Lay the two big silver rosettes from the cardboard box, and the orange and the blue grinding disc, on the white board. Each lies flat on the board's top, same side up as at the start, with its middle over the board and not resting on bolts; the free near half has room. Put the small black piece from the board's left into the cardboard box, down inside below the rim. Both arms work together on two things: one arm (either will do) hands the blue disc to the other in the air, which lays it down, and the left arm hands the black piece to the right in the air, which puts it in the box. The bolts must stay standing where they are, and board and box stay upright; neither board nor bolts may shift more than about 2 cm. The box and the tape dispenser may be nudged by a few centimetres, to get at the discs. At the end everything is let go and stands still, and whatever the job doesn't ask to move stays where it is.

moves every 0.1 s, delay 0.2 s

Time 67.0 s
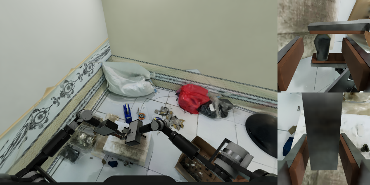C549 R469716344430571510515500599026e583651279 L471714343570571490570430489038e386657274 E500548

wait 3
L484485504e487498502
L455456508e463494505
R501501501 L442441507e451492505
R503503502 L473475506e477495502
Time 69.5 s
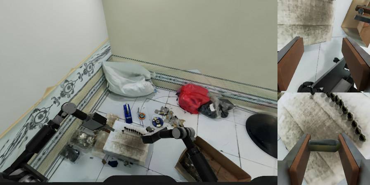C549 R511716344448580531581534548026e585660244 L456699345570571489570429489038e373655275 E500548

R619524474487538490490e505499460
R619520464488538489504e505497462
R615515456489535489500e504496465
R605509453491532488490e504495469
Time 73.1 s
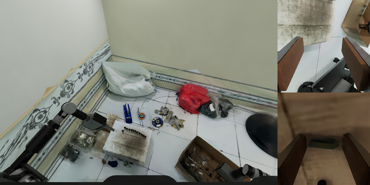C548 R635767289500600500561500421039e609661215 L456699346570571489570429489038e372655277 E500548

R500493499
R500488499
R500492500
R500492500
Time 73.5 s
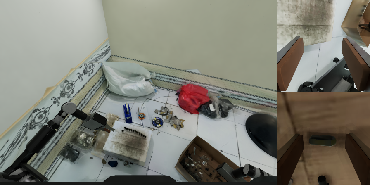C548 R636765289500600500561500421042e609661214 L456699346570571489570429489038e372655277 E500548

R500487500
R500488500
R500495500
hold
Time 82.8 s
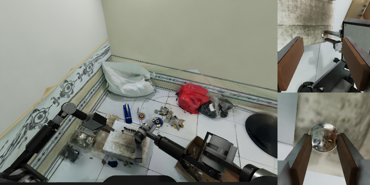C548 R499742323500600500504500600025e569644283 L456699347570571489570429489038e372655277 E500548

R500499500500500500518
R500497500500500500505
R500496500e498503493
R499491500e499504492
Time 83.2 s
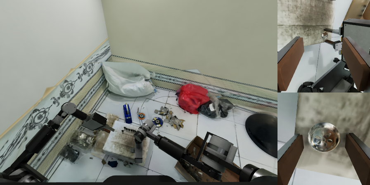C548 R499742323500600500504500600042e569644283 L456699347570571489570429489038e372655277 E500548

R498487498
R500487500
R500487501
R500487501
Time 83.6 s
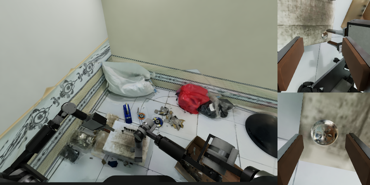C548 R499738323500600500503500600042e570645281 L456699347570571489570429489038e372655277 E500548

R500486501
R499488500
R499494500
hold
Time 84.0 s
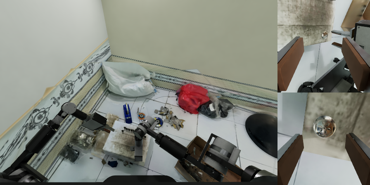C548 R499732323500600500503500600042e571646282 L456699347570571489570429489038e372655277 E500548

hold
hold
R505500503e505501501
R518503508500499501500e517505504
R534506514499497501500e533509506
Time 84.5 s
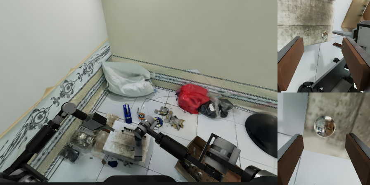C548 R499732323500600500504500600042e573646282 L456699347570571489570429489038e372655277 E500548

R551508518499496501500e546512507
R565508520500495502500e561513505
R577506518501494501500e571511502
R585503513501493500500e577507499
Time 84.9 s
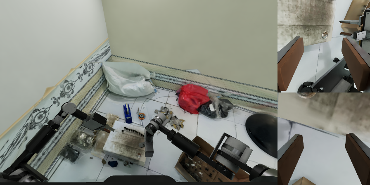C548 R516734329498600499498501600042e589650284 L456699347570571489570429489038e372655277 E500548

R588499507500491500500e580502494
R591496501500490500500e581497489
R586491495501490499500e578492485
R579488489500491498500e570488483
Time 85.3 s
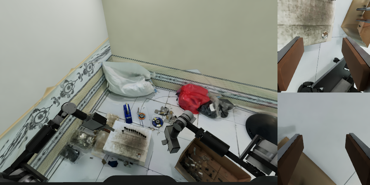C548 R553734334496600500485500599042e622652283 L456699347570571489570429489038e373655277 E500548

R568487485500491499500e561485482
R555488485500492499500e550485482
R541491487500494499500e536488486
R523494491500496499500e521492491
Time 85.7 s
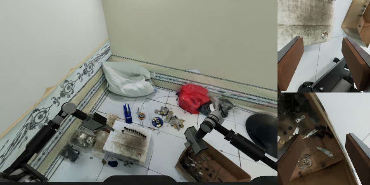C548 R584728328498600500471500596042e650647276 L456699347570571489570429489038e373655277 E500548

R509498496e507497497
hold
hold
hold
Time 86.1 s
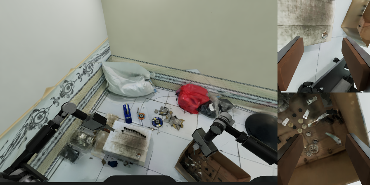C548 R593726325499600500466500594042e659644272 L456699347570571489570429489038e373655277 E500548

hold
R502505501e500501498
R508517504500498501500e499503494
R517532506499496502500e499505488
R527545505499495501500e498507484
R535552502500495500500e498508482
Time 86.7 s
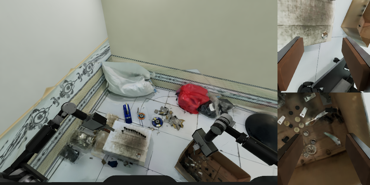C548 R596732327498600500463500593042e659645270 L456699347570571489570429489038e373655277 E500548

R540552496500494499500e498507481
R541548491500494498500e498507482
R535538490500496498500e499505486
R522522492500498498500e499503492
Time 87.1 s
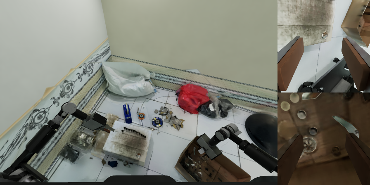C548 R612754328498600500455499589042e658648263 L456699347570571489570429489038e373655277 E500548

R508508496e500501497
hold
hold
hold
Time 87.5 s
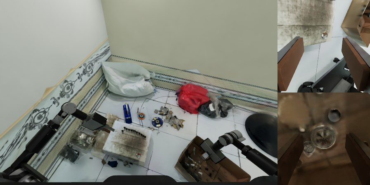C548 R619762325500600500452500588042e657649260 L456699347570571489570429489038e372655277 E500548

hold
R500501500
R500503500
R500504500
R500504500
R499503499
R499503499
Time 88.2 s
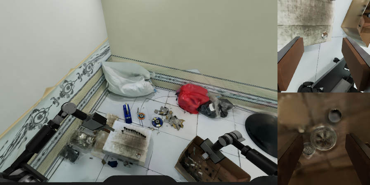C548 R620764325500600500452500588042e657650260 L456699347570571489570429489038e372655277 E500548

R500503500
R500502499
R500502499
R500502500
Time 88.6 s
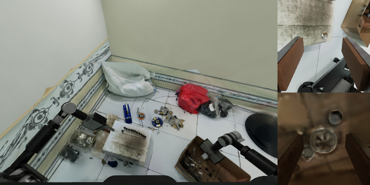C548 R619765325500600500452500588042e656650260 L456699347570571489570429489038e372655277 E500548

R500502500
R500503500
R500503500
R500502500
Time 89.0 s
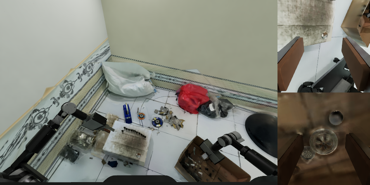C548 R619766325500600500452500588042e656650260 L456699347570571489570429489038e372655277 E500548

R500502500
R500503500
R500502500
hold
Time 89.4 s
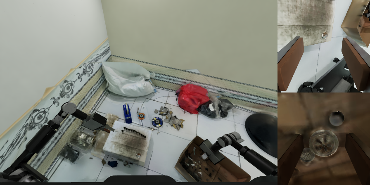C548 R619767325500600500452500588042e655650260 L456699347570571489570429489038e372655277 E500548

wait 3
R500501500500499500495
R500502500500499500495
R500501500500500500493
R500500500500500500493
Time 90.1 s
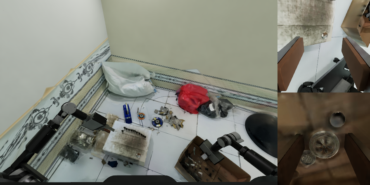C548 R619767325500600500452500587039e655651261 L456699347570571489570429489038e372655277 E500548

R500500500500500500493
R500500500500500500493
R500500500500500500493
R500500500500500500493
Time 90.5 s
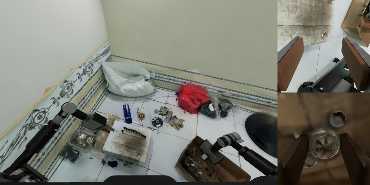C548 R619767325500600500451500587031e655651261 L456699347570571489570429489038e372655277 E500548

R500500500500500500495
R494490503500502501507e501499502
R480465512499504502500e504495508
R469438519498506503500e507491515
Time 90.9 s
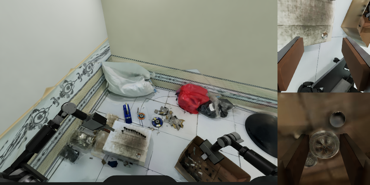C548 R619767325500600500452500588030e655650261 L456699347570571489570429489038e372655277 E500548

R468419520499507503500e509489517
R474416515500506501500e510488516
R483428509501505499500e508489515
R492455504502503499500e506493509
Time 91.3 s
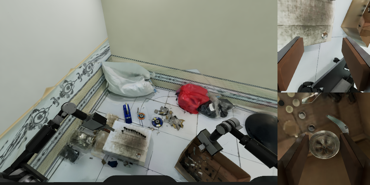C548 R607738331497600497460502592030e658647266 L456699347570571489570429489038e372655277 E500548

R498484502e503497502
R500498501
hold
hold
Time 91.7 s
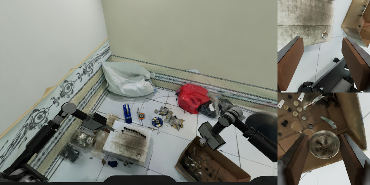C548 R603722333497600499464500593030e660644270 L456699347570571489570429489038e373655277 E500548

hold
R495502502500501500500e496501502
R481507507499504501500e484506509
R463514512499508502500e469510516
R445519515499510502500e455512521
R430521516498511502500e442512526
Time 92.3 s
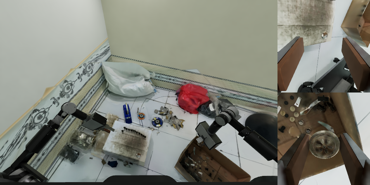C548 R597724335496600498469501595030e654646273 L456699347570571489570429489038e373655277 E500548

R418521515498512501500e432510527
R410518510498512500500e424505525
R406514504499512500500e420500521
R407510499500511499500e420494517
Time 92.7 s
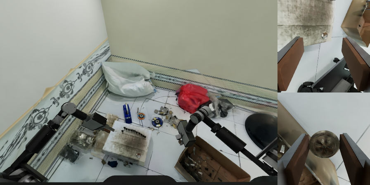C548 R566734342494600496487503599030e628650284 L456699347570571489570429489038e372655277 E500548

R411505494500509498500e420489512
R419500490501507497500e426485507
R430497487502506497500e436483502
R444495488502505498500e448484498
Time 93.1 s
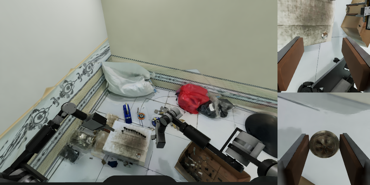C548 R527738341497600497504503600030e595648290 L456699347570571489570429489038e372655277 E500548

R460495490501504499500e462487497
R477496493e478492498
R492498497e492497499
hold
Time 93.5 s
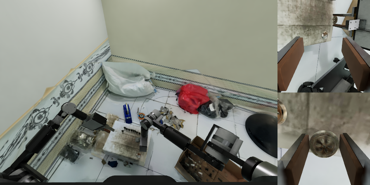C548 R507737337499600499511501599030e574642290 L456699347570571489570429489038e372655277 E500548

hold
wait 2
R499506500e495498499
R499518500e490497498
R500519500e490496498
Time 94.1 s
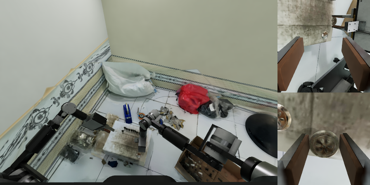C548 R505737336499600500511500599030e572641290 L456699347570571489570429489038e372655277 E500548

R501508500500500499507e495498499
hold
hold
hold
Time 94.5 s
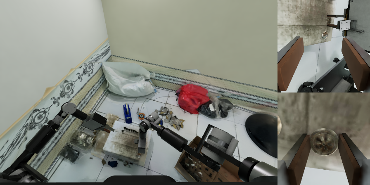C548 R505742337500600500511500599028e569640289 L456699347570571489570429489038e372655277 E500548

hold
R500499500500500500540
R500499500500500500540
R500498500501500500524
R500496500500500500507
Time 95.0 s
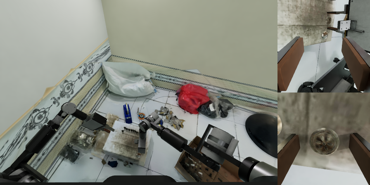C548 R505742336500600500511500599059e569640289 L456699347570571489570429489038e372655277 E500548

R500492500
R500487500
R500486500e505504496
R500487500e503504496
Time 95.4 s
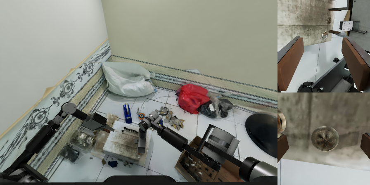C548 R505739336500600500511500599074e570641290 L456699347570571489570429489038e372655277 E500548

R499487500
R500486501
R500488501
R500494501
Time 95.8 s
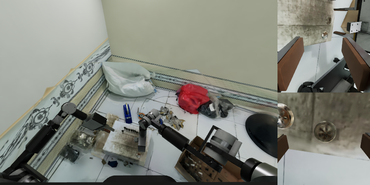C548 R505734336500600499511501599074e572642289 L456699347570571489570429489038e372655277 E500548

R500499500
hold
hold
R507501507501505501500e506502501
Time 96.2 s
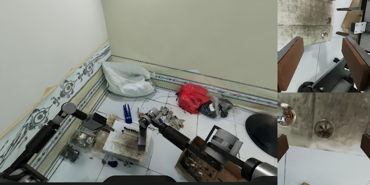C548 R505731336500600500511500599074e574642290 L456699347570571489570429489038e372655277 E500548

R529505526501517503500e523507503
R560509549501532505500e543511505
R591508567503544507500e560514504
R616504575505550507500e571513501
R633497573506550506500e572508498
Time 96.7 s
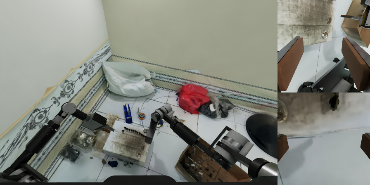C548 R524734353494600503547500588074e587645291 L456699347570571489570429489038e372655277 E500548

R635489564508545505500e567504494
R615486547508536503500e554501493
R574489526505522502500e533500495
R527496508502508501500e512500497
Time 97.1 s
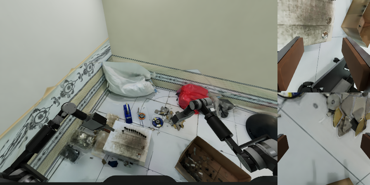C548 R579731382493598520594500535074e614649290 L456699347570571489570429489038e373655277 E500548

R504500501
hold
hold
hold
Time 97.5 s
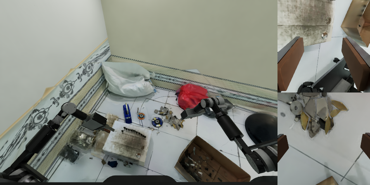C548 R591730386494597524598500522074e622648289 L456699346570571489570429489038e373655276 E500548

L502500499500500499500e501501498
L508501495501501496500e503503495
L515502490501503493500e505505490
L521502486502503490500e508506487
L527502484504503486500e510509481
L529502481504503484500e512509478
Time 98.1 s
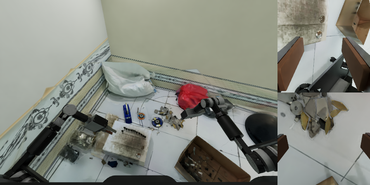C548 R591730386494597524598500522074e622648289 L461700344575565489563424486038e374656273 E500548

L531501480505501483500e513509475
L531499481506499483500e515509471
L530499482507497483500e516509470
L528499485507495482500e517508468
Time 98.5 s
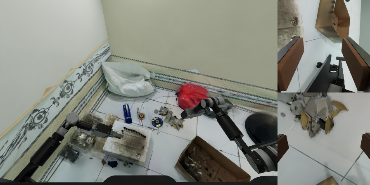C548 R591729386494597524598500522074e622648289 L474700336589545491542412477038e380660263 E500548

L524500487507493483500e518506468
L520501490508490486500e517505466
L516503491507488488500e516504466
L512505493506487490500e516502468
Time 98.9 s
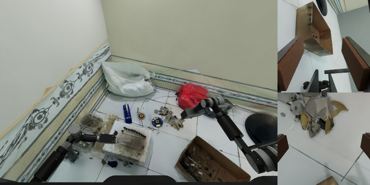C548 R591729386494597524598500522074e622648289 L485699330598520504521407468038e387663250 E500548

L507507494505487492500e516500470
L504508495504487494500e515499472
L502510496503488497500e513498475
L500511496502489498500e511498479
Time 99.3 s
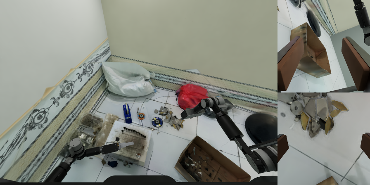C548 R591729386494597524598500522074e622648289 L490701328597505526514408462038e394664236 E500548

L499510497501491499500e509498483
L499507497501494500500e506498488
L499504498501496500500e503499493
L500502499e501500498
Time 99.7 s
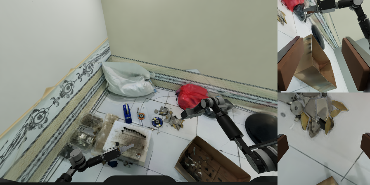C548 R591729386494597524598500522074e622648289 L490705327592501540518409462038e398663227 E500548

hold
hold
hold
hold
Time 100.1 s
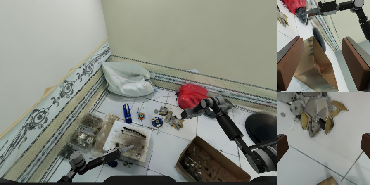C548 R591729386494597524598500522074e621648289 L490706327590501543519410462038e399663225 E500548

B500500506
B500500511
B501500516
B501500519
B501501521
B502501521
B502501522
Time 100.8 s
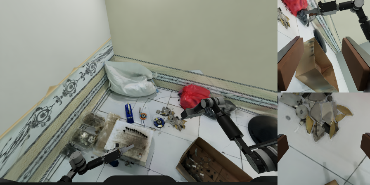C549 R591730386494597524597500523074e622649288 L490706326590501543519410462038e399663224 E500548

B502501522
B502501522
B502501522
B502501522
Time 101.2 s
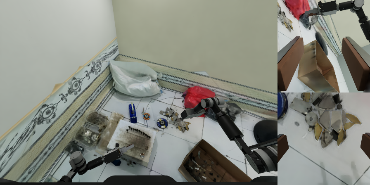C548 R592729382494597524597500523074e623648284 L491705321590501543519410462038e401662220 E500548

B502501522
B503501522
B503501522
B503501522
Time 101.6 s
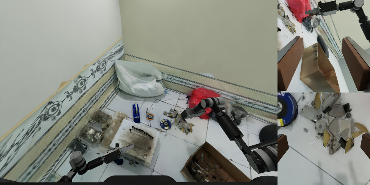C548 R592729382494597524597500523074e623648284 L491705321590501543519410462038e401662220 E500548

B502501521
B502501521
B502501521
B502501522
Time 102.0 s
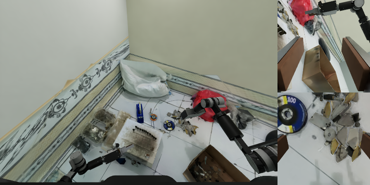C548 R590727381494597524597500523074e621646284 L489704321590501543519410462038e398661220 E500548

B503501522
B503501522
B503501522
B502501522
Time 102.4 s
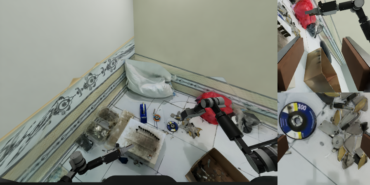C548 R590727381494597524597500523074e621646284 L489704321590501543519410462038e398661220 E500548

B502501522
B502500522
B503500522
B503501522
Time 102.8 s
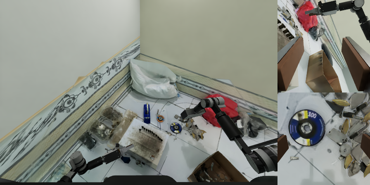C548 R592727386494597524597500523074e623646288 L491704325590501543519410462038e401661223 E500548

B503501521
B502501521
B502501521
B502501522
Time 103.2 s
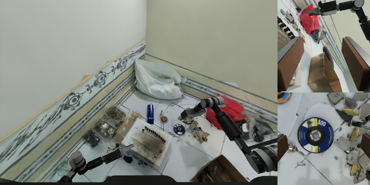C548 R590729385494597524597500523074e621647288 L488705325590501543519410462038e398662223 E500548

B502501522
B502501522
B503501522
B503500522
